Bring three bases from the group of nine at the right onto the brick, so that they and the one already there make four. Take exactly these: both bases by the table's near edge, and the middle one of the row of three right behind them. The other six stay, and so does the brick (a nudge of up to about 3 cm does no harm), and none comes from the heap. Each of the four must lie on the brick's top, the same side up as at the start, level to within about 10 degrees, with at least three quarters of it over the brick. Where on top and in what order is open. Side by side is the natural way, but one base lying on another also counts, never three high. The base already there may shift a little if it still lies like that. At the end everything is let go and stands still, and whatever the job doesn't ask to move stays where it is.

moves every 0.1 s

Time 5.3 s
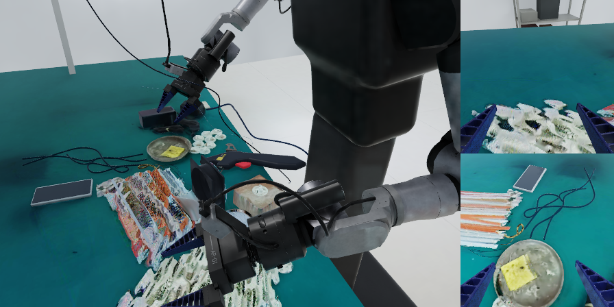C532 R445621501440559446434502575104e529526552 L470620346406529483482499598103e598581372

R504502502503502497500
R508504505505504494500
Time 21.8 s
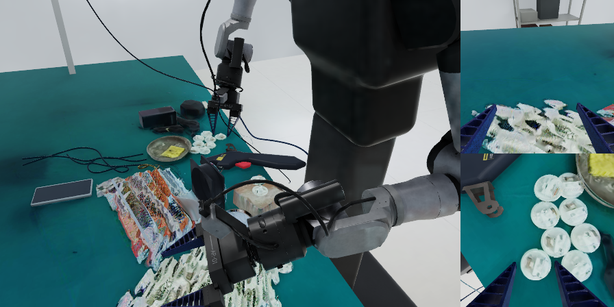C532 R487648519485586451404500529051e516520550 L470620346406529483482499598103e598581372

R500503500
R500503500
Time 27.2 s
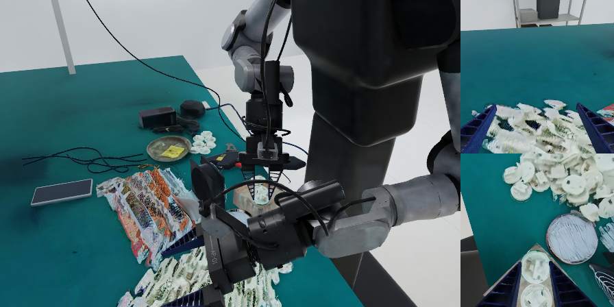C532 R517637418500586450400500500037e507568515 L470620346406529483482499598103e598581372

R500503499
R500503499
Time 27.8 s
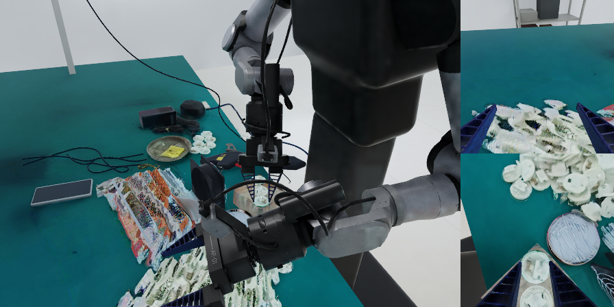C532 R517639418500586450400500499037e508568515 L470620346406529483482499598103e598581372

R500500500
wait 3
R500500500500500500515
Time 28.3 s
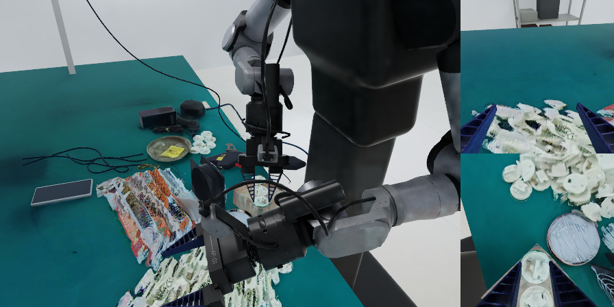C532 R517639418500586450400500499039e508568515 L470620346406529483482499598103e598581372

R500500500500500500515
R500491503498499500510
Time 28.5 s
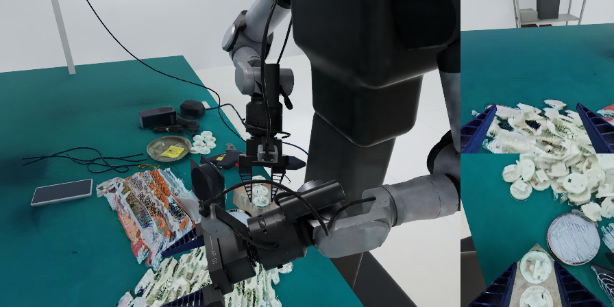C532 R517639418500586450400500499049e508568515 L470620346406529483482499598103e598581372

R501483506495499500500
R502475525492500500500
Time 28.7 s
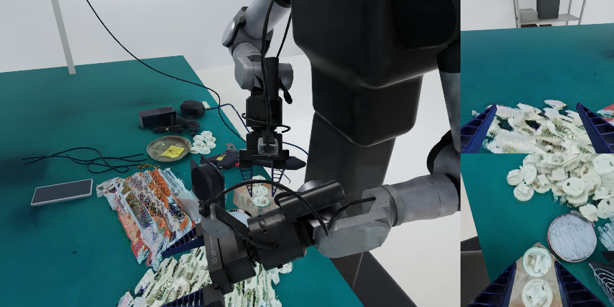C532 R517634421501584445400500499051e508564521 L470620346406529483482499598103e598581372

R505470543489500500500
R506476555491500500500
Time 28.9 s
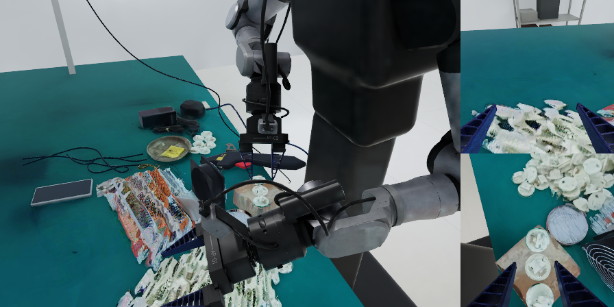C532 R518629431501579439400500499051e511553534 L470620346406529483482499598103e598581372

R506483559493501500500
R503488560496500500500
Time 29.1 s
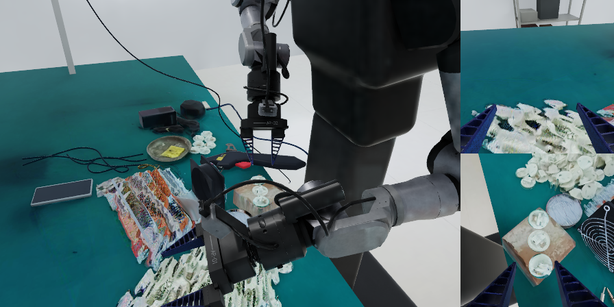C532 R518625443501576435400500499051e515538545 L470620346406529483482499598103e598581372

R503491559497499499500
R499492558497497500500
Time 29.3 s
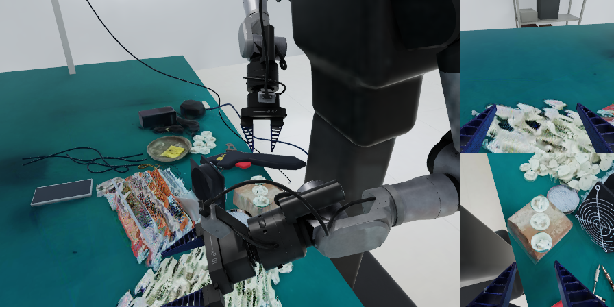C532 R519623455502573432400500497051e516523549 L470620346406529483482499598103e598581372

R498495562499495500500
R493495564501491500500
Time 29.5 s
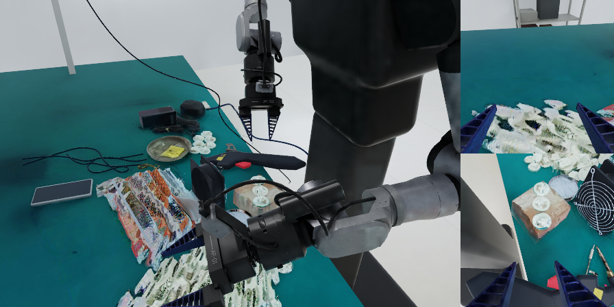C532 R518621467506573432400501492051e516511549 L470620346406529483482499598103e598581372

R490494565501488500500
R482495565503483501500
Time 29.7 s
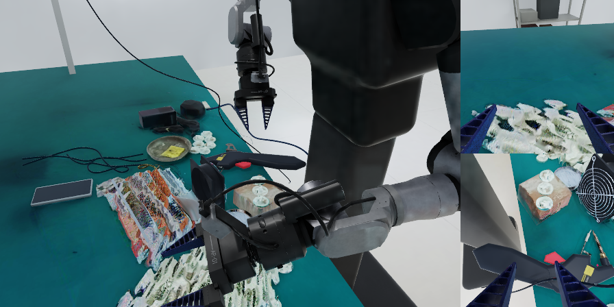C532 R516620477511572432401501485051e514503548 L470620346406529483482499598103e598581372

R478496565504481501500
R468500561506479503500
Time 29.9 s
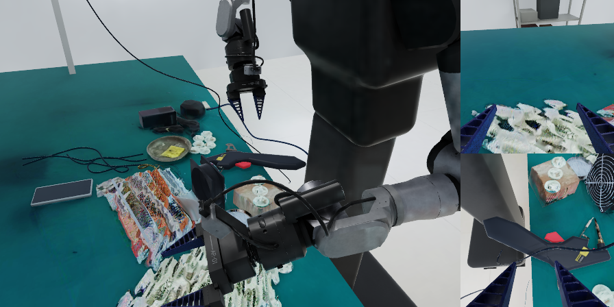C532 R512619494523575438406501467051e513499547 L470620346406529483482499598103e598581372

R462504558507478504500
R451513545507481505500
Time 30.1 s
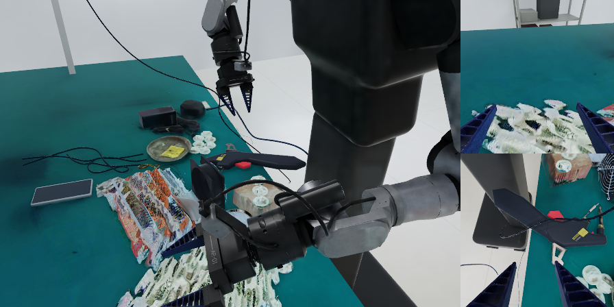C532 R506620503530577444411501455051e512500546 L470620346406529483482499598103e598581372

R446521537508484505500
R447532523506490506500
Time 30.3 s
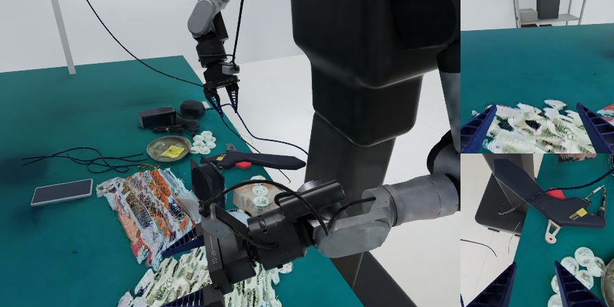C532 R493626512534582454418501443051e509510546 L470620346406529483482499598103e598581372

R449541514506496506500
R465543506504499504500
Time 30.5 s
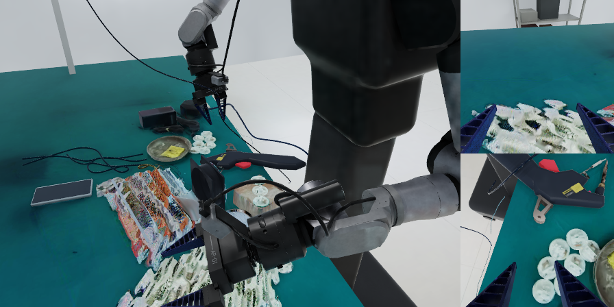C532 R486633514532585458420501441051e507519546 L470620346406529483482499598103e598581372

R476540502503500503500
R489529502
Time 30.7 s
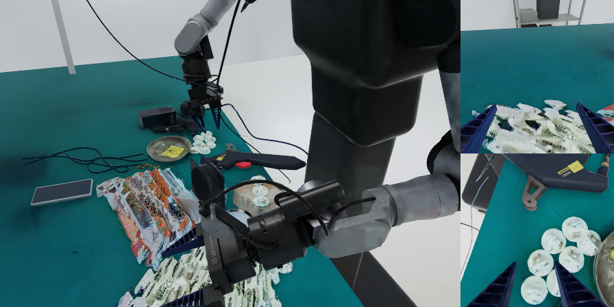C532 R481643514531586460420501441051e505528543 L470620346406529483482499598103e598581372

R494518500
R498508501
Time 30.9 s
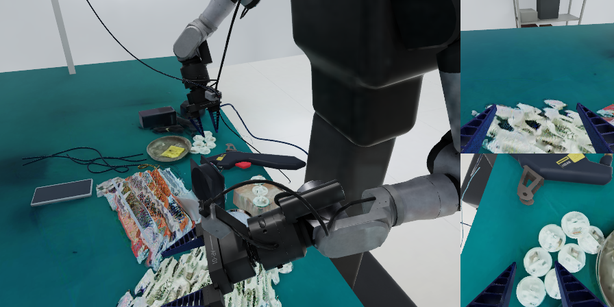C532 R480646515530586460419501441051e504531542 L470620346406529483482499598103e598581372

R500503499
hold
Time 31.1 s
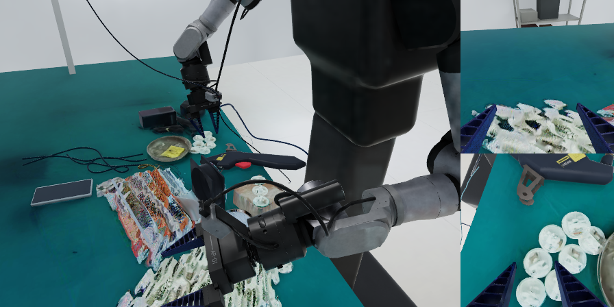C532 R480646514530586460419501441051e504532541 L470620346406529483482499598103e598581372

hold
R500502499500498500500
R500503499500495500500
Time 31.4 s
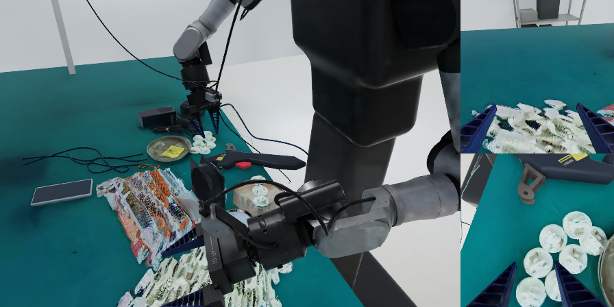C532 R480646515531587460420501440051e504532541 L470620346406529483482499598103e598581372

R500503499499496500500
R499503500
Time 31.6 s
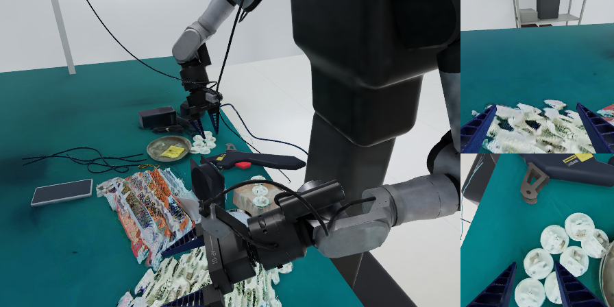C532 R480647515532586461422501437051e503533540 L470620346406529483482499598103e598581372

R499503500
R499502499
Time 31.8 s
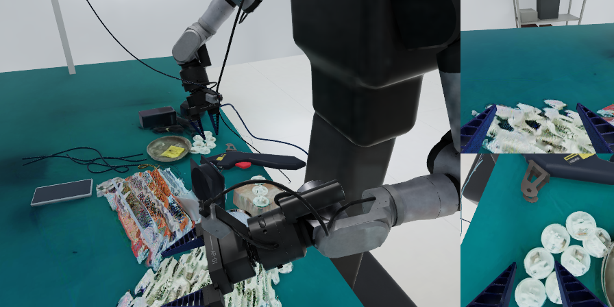C532 R480648515532586461422501437051e503534540 L470620346406529483482499598103e598581372

R500502498
R500502498
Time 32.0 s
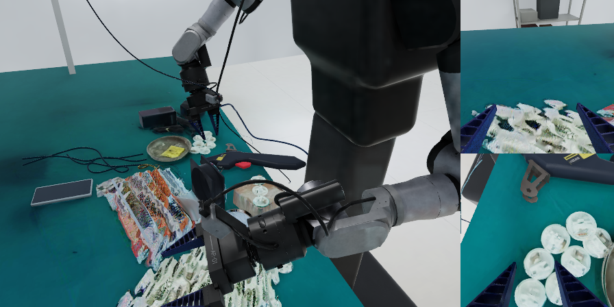C532 R480648515532586461422501437051e503534540 L470620346406529483482499598103e598581372

R499503499
R499503499
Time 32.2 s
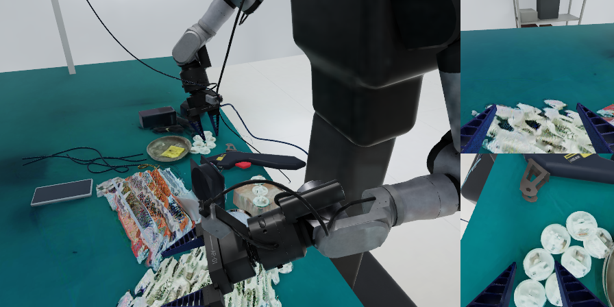C532 R480649515532586461422500437051e503535540 L470620346406529483482499598103e598581372

R499502499
R499502499
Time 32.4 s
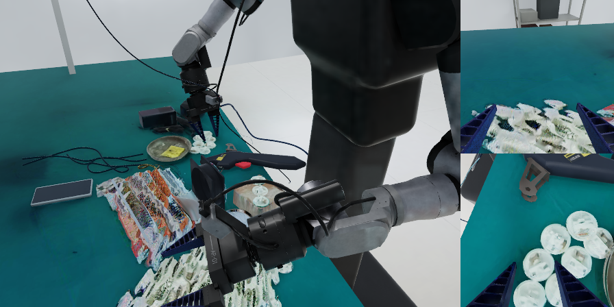C532 R480649515532586461422500437051e503535540 L470620346406529483482499598103e598581372

hold
hold
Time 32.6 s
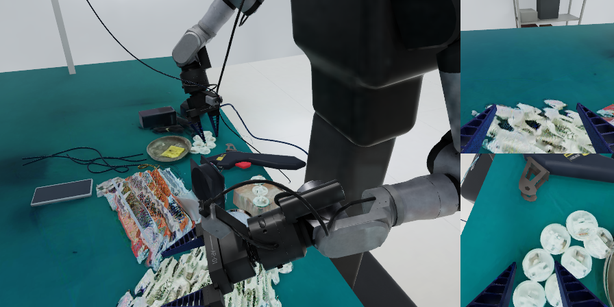C532 R480649515532586461422500437051e503535540 L470620346406529483482499598103e598581372

hold
hold
R500500499500499501479
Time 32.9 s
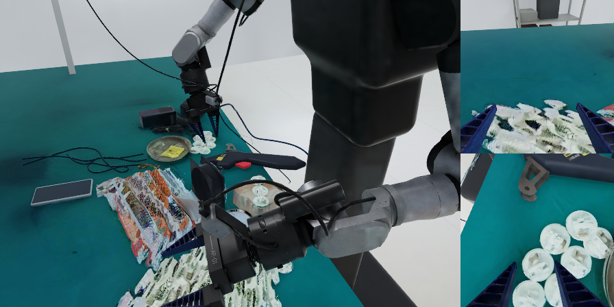C532 R480649514532586461422500437046e503535540 L470620346406529483482499598103e598581372

R500501500500499500479
R500501500500500500489
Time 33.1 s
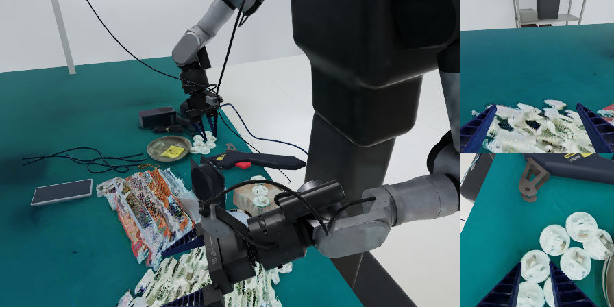C532 R480649514532586461423500436037e503536539 L470620346406529483482499598103e598581372

R500500501501500500494
R500500501501500501494
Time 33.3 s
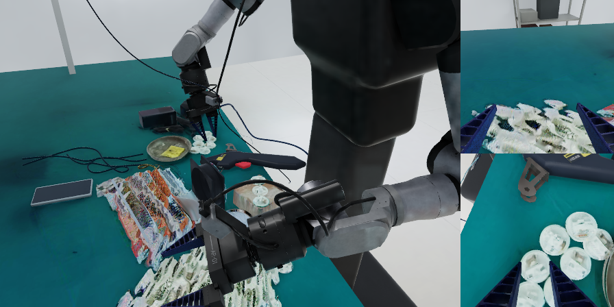C532 R480649514532586461423500437037e503535539 L470620346406529483482499598103e598581372

R500501500500500500494
R500500500500500500504
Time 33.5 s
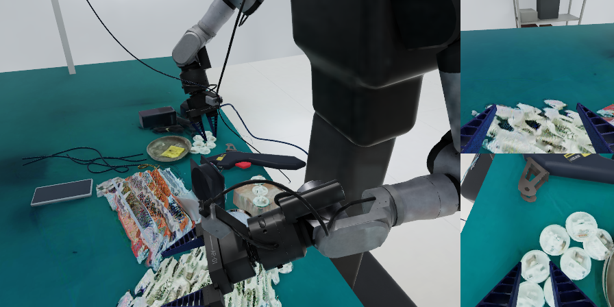C532 R480649514532586461423500437037e503535540 L470620346406529483482499598103e598581372

hold
hold
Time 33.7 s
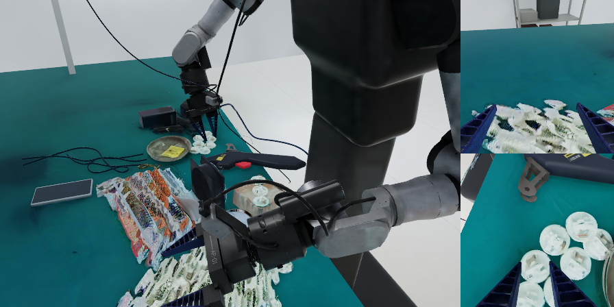C532 R480649514532586461423500437037e503535540 L470620346406529483482499598103e598581372

hold
hold
R501492500
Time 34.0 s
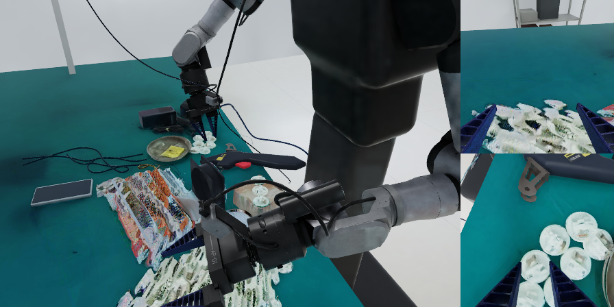C532 R480649514532586461423500437037e503534540 L470620346406529483482499598103e598581372

R501483499
R507466492500499500500
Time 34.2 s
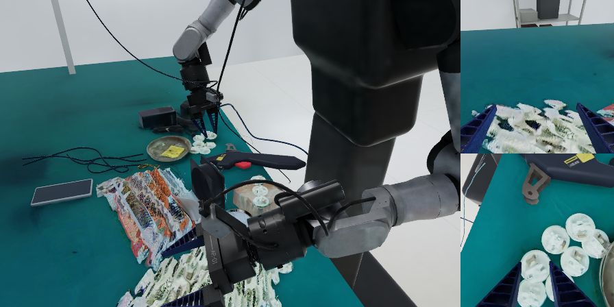C532 R481644514532587462423501437037e504530542 L470620346406529483482499598103e598581372

R512454483499498500500
R522452474499496500500
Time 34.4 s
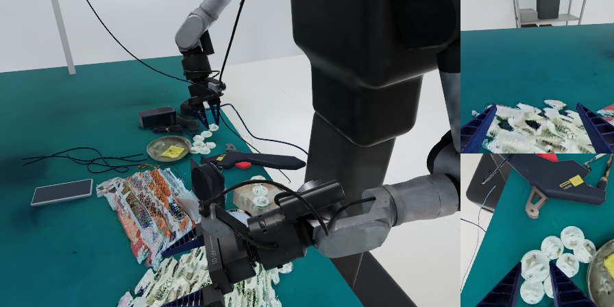C532 R484635511532587463423501436037e505520544 L470620346406529483482499598103e598581372

R529454468500495500500
R536458464500494500500
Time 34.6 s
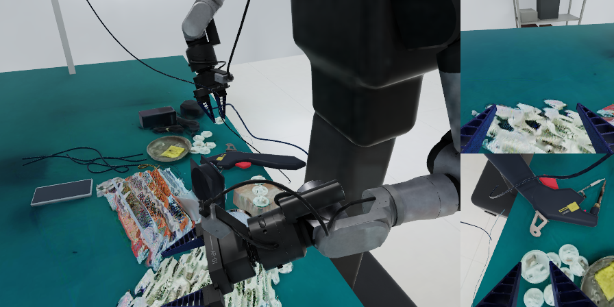C532 R490626505533587464425501434037e507510545 L470620346406529483482499598103e598581372

R539462462499494501500
R544468460499495500500
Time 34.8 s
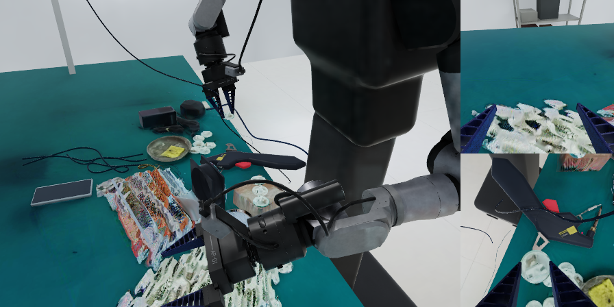C532 R498619497533588465427500431037e509501545 L470620346406529483482499598103e598581372

R546472461499496499500
R544481457498497499500
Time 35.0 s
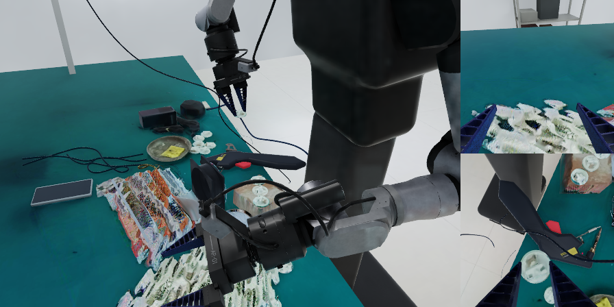C532 R507614490534588466428501430037e510497545 L470620346406529483482499598103e598581372

R541489456498497499500
R534497451497497498500
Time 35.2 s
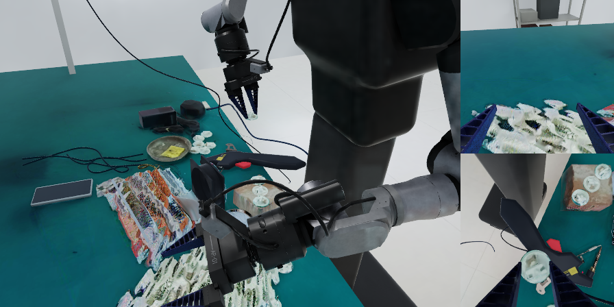C532 R515613481535587466429501430037e510500545 L470620346406529483482499598103e598581372

R527503449497497498500
R521508445497496498500
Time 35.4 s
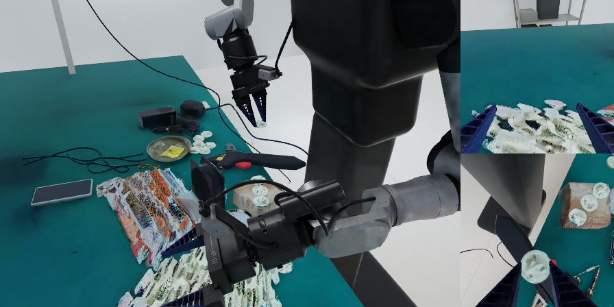C532 R520614471537586465430501428037e506511545 L470620346406529483482499598103e598581372

R518511441497495497500
R513515439497495498500
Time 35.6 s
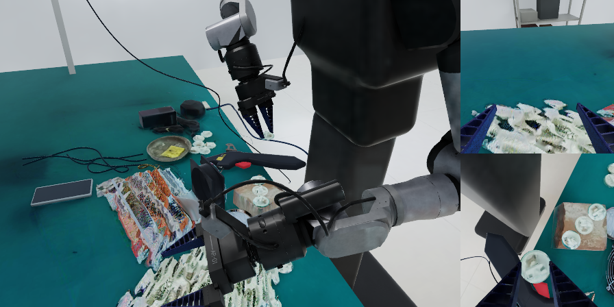C532 R524617458540585465433501426037e502527541 L470620346406529483482499598103e598581372

R509518441497496498500
R508523444498496498500
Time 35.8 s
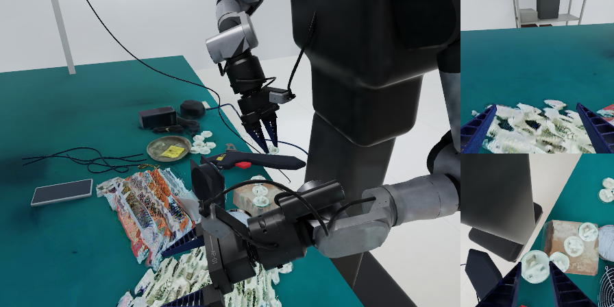C532 R526621445542583464435500424037e498542533 L470620346406529483482499598103e598581372

R506527446500497500500
R505528457502498501500
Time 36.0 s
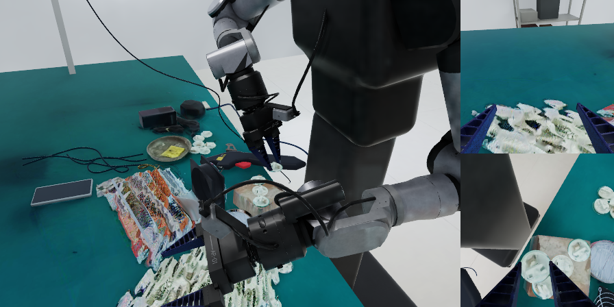C532 R527627435542583465436500423037e496553523 L470620346406529483482499598103e598581372

R503528468503499502500
R500524484503500503500
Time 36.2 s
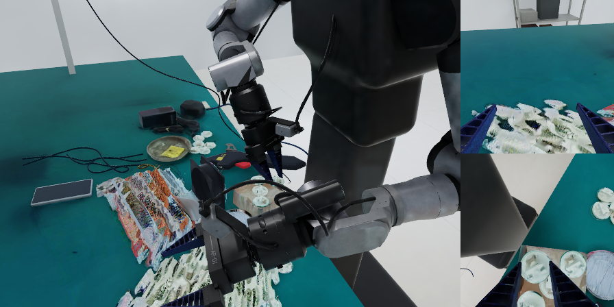C532 R528632429541585466436500423037e496559516 L470620346406529483482499598103e598581372

R501517494503500503500
R500509500
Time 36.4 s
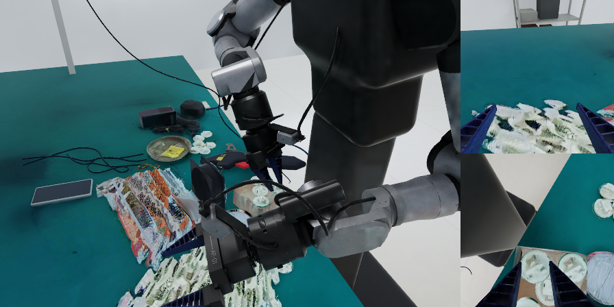C532 R528635428539586468436500423037e497560514 L470620346406529483482499598103e598581372

R502502500
hold
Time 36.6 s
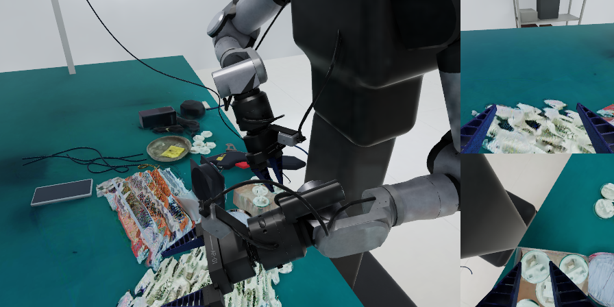C532 R528635428539586468436500423037e497561513 L470620346406529483482499598103e598581372

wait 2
R500501501
R501503501
R501503501
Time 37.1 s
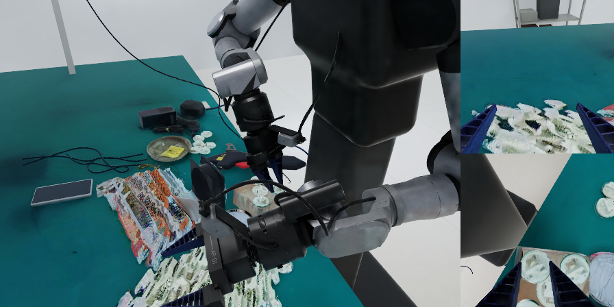C532 R528636428539587468436500423037e497561513 L470620346406529483482499598103e598581372

R501503500
R501503500
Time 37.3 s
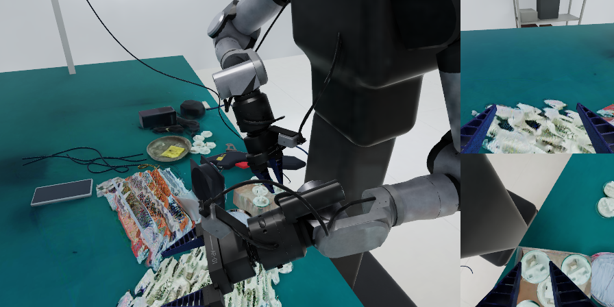C532 R528636428539587468436500423037e497561513 L470620346406529483482499598103e598581372

R501503500
R500504500
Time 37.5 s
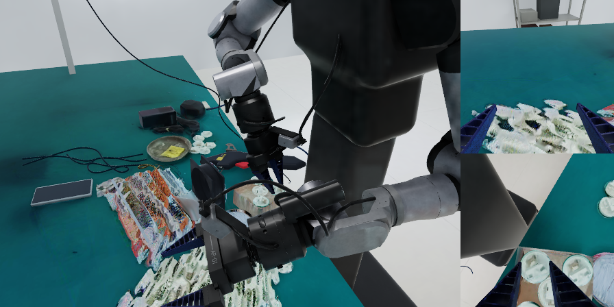C532 R528637428539587468436500423037e497561513 L470620346406529483482499598103e598581372

R500504500
R500503500
